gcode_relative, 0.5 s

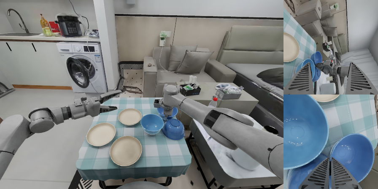R 697 -183 77, 34 -11 -93, 89 -27 36, 1. L 577 151 324, 63 -76 -18, -8 -29 95, 119. Base. Camera 44 21 713, 84 -1 -55, 0 -100 2

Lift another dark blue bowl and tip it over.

T1 G91 G1 X5.4 Y-6.9 Z67.4 A-0.2 B-6.6 C12.5 S0.0
T2 G91 G1 X0.0 Y0.0 Z0.0 A0.0 B0.0 C0.0 S119.6
